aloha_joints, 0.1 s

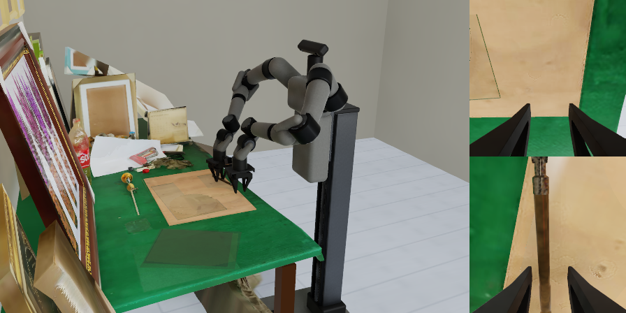R joints -41 68 -74 -126 -27 34 -59, 321 -188 19, 1 0 -100, 95 33 1, 32. L joints -52 38 -78 -125 4 78 -45, 317 61 68, -2 0 -100, -100 -5 2, 34. Camera 901 1644 821, -31 -89 -34, -94 33 0
[-0.910, 0.671, -1.362, -2.180, 0.071, 1.370, -0.783, 0.38, -0.707, 1.181, -1.287, -2.205, -0.471, 0.598, -1.024, 0.35]

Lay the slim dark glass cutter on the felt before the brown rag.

[-0.910, 0.671, -1.362, -2.180, 0.071, 1.370, -0.783, 0.38, -0.708, 1.181, -1.287, -2.205, -0.471, 0.595, -1.026, 0.00]
